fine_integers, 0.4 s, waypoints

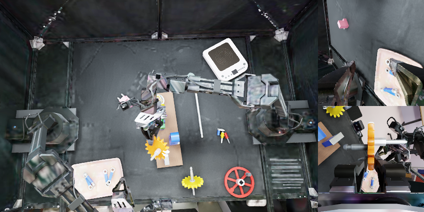R -86 45 245, -81 6 -58, -51 42 75, 10. L -234 151 135, 80 -2 -60, -60 -16 -79, 53. Camera -158 24 1053, 23 -1 -97, -4 -100 0
-8615,4480,24484,11941,-19467,-6871,986,-23382,15065,13453,-18122,15675,-9295,5331

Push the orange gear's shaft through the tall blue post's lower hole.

711,-4613,31149,6211,-18426,-6348,0,-23380,15051,13461,-18116,15674,-9288,5464
